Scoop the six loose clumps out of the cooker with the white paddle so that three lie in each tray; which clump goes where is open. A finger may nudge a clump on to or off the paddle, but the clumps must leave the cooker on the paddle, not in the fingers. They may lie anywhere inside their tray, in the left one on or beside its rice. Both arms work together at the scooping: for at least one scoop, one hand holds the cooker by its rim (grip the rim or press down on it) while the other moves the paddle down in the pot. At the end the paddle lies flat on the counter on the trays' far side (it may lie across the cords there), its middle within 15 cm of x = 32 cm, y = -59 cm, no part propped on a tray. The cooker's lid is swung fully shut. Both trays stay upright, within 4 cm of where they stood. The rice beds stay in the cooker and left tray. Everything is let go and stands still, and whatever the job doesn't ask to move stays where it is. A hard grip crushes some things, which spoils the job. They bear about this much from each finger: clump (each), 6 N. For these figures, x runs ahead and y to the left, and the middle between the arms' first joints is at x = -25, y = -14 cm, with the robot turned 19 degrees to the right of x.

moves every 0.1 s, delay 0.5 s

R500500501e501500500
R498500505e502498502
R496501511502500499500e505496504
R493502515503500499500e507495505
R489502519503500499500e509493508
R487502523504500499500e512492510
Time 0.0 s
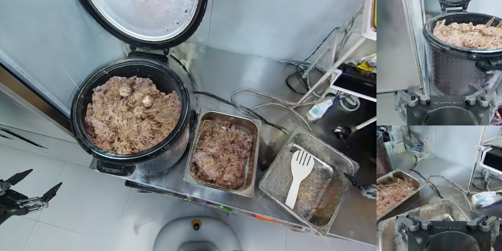C566 R623655285467559573591501540103e625616144 L395653280530558576593500463102e401620139

R484502525505501500500e513491512
R483503527505502501500e514490514
R481505527504502502500e516489517
R480506527504504502500e517488519
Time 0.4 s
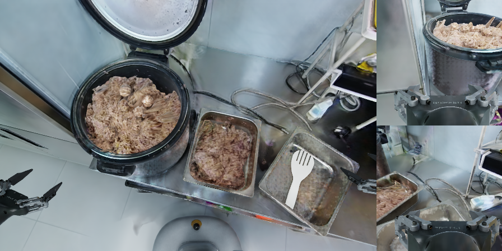C566 R621655291469556576592498539103e627615146 L395653280530558576593500463102e401620139

R481508526504505503500e517488520
R479510523502506504500e517489522
R482514520501508505500e517490524
R481516517500508505500e516490525
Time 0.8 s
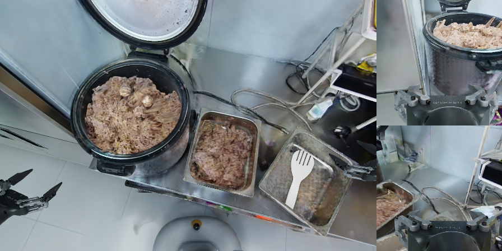C566 R616655303471550582594496535103e633611152 L395653280530558576593500463102e401620139

R484522512498510506500e516490526
R486526507497512506500e515491527
R489532500495512506500e513492527
R490535493493512506500e512493527
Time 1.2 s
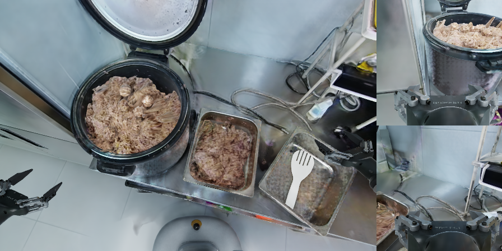C566 R610658313479544587597500524103e639606160 L395653280530558576593500463102e401620139

R494538487490514505500e511495527
R494540481489514504500e510496528
R495540475489513503500e509497527
R497542469487512502500e508497525
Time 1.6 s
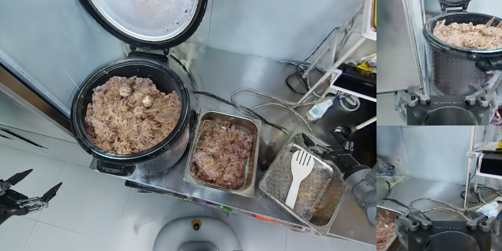C566 R607668317492546589600509505103e645603171 L395653280530558576593500463102e401620139

R498540465486512501500e506499524
R498536463487511500500e505500523
R497531463488509500500e504500520
R499527463488508500500e503500518
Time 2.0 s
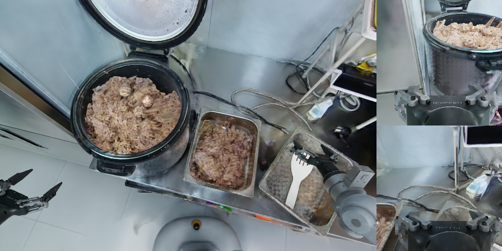C566 R607684310509558581597513481103e649601182 L395653280530558576593500463102e401620139

R499522467489507499500e503500516
R499516473491506499500e502502513
R498511480494504500500e501501509
R499506489497502500500e501500505
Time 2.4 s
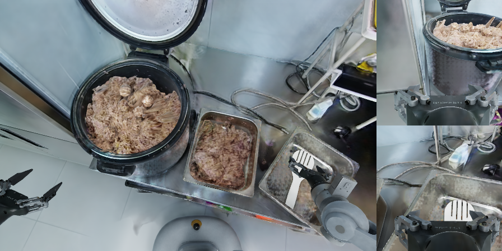C566 R608699295522572566592507462103e651601191 L395653280530558576593500463102e401620139

R499503495e500500503
hold
hold
hold
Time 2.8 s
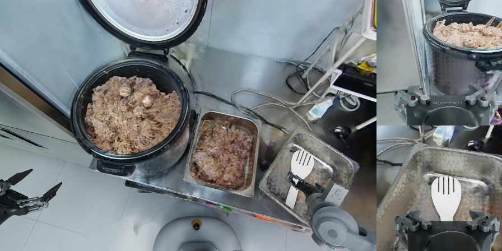C566 R609706283528579554588501453103e652601196 L395653280530558576593500463102e401620139

hold
hold
hold
R499502499500500500468
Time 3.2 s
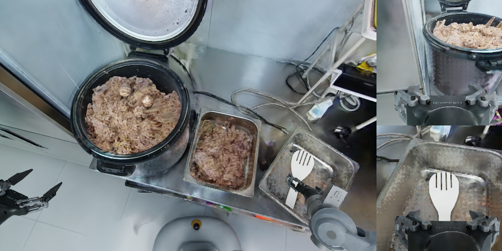C566 R609707282529580553588500452103e652601197 L395653280530558576593500463102e401620139

R499503499500500500468
R500505498500500500476
R501505497500500499493
R500506497
R500506497e500505497
R501505497e499505495
R502504499
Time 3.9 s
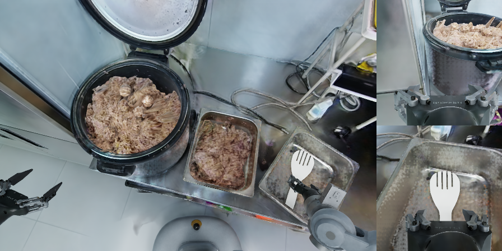C566 R608708282529580553588500452071e652601198 L395653280530558576593500463102e401620139

R502504499
R501504499
R500505498
R500505498500500500480
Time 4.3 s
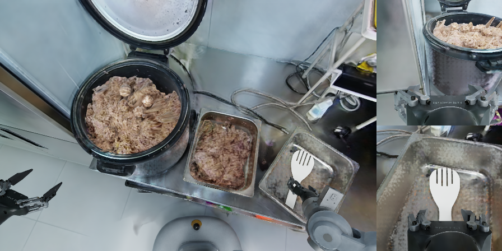C566 R608710280529580553588500453071e652602199 L395653280530558576593500463102e401620139

R500506498500500500480
R501506498500500500486
R501506498e500501502
R501505498
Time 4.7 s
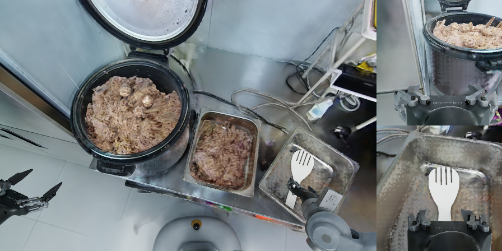C566 R608711280529580553588500452071e652602200 L395653280530558576593500463102e401620139

R500504500
R500505500
R500505499
R501505499
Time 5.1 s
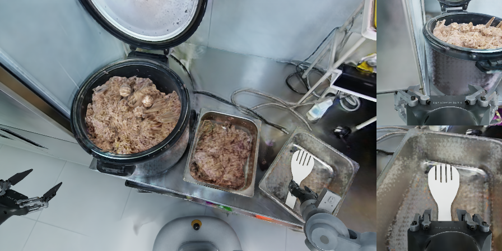C566 R608713278529580553588500452051e652602202 L395653280530558576593500463102e401620139

R501505499
R501505499
R500506499
R500506500
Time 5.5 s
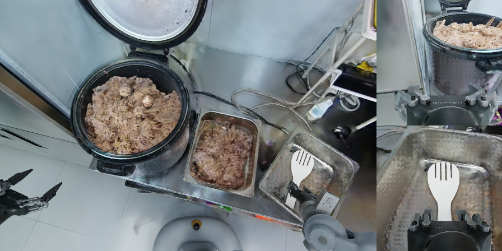C566 R608715278529580553588500452051e653602204 L395653280530558576593500463102e401620139

R501505499
R501505499
R501505500
R501506500
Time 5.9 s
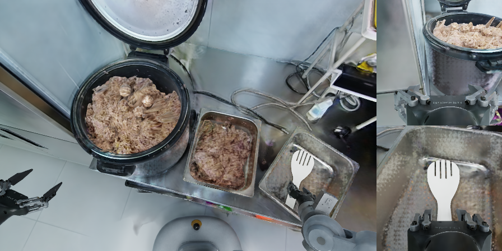C566 R608716278529580553588500452051e653602207 L395653280530558576593500463102e401620139

R501505499
R501505499
R500500500
R500500500500500500500
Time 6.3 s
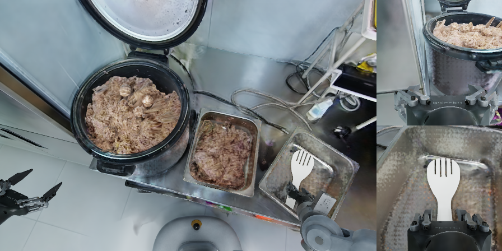C566 R607718278529580553588500452051e652602211 L395653280530558576593500463102e401620139

hold
hold
R500500500
R500499500
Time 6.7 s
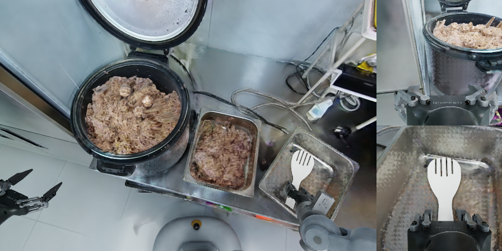C566 R607719279529579553588500452051e652602213 L395653280530558576593500463102e401620139

R500499500500500500460
R500499500500500500460
R501499500500500500460
R501499500500500500471
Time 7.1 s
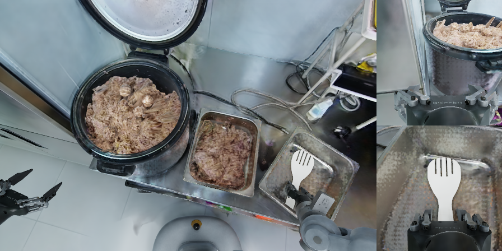C566 R607719279529579553588500452051e652602213 L395653280530558576593500463102e401620139

R500499500500500500470
R500499501500500500470
hold
hold
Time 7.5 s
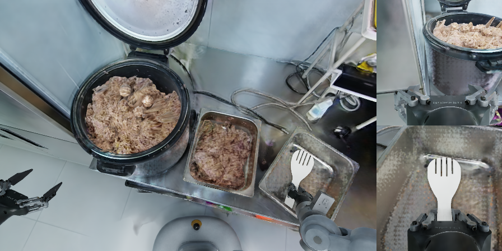C566 R607718278529580553588500452030e652602213 L395653280530558576593500463102e401620139

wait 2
R502491501500495500490
R504481502500489500490
R509472503501488501490
R511467505502486501490
R513466505502485500490
R513467503501485499490
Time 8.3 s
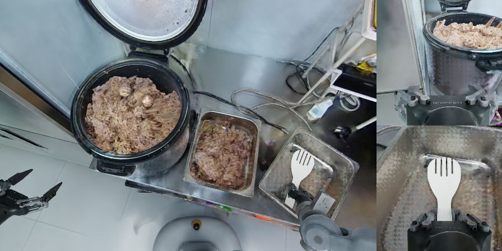C566 R607717279527580554590499457030e651602203 L395653280530558576593500463102e401620139

R513466504501484499490e474497457
R512466504500484499490e478498467
R515476500501487499490
R514487494501488499490
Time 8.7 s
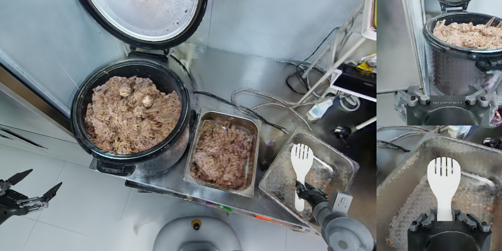C566 R609704281510580560598501482031e643603167 L395653280530558576593500463102e401620139

R513496489499490499490
R511499489499491499490
R510502488500491500490e490500489
R510503486500491500490e489504487
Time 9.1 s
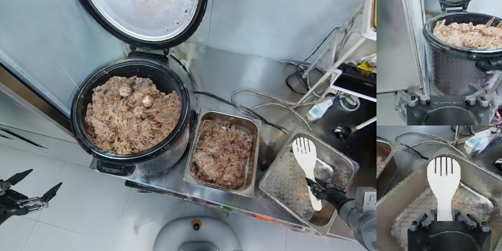C566 R612693282497579561600501504031e635601154 L395653280530558576593500463102e401620139

R510502490500494500490
R508503491502494500490
R507506489504492501490e489508488
R508508487503494501490e487516486
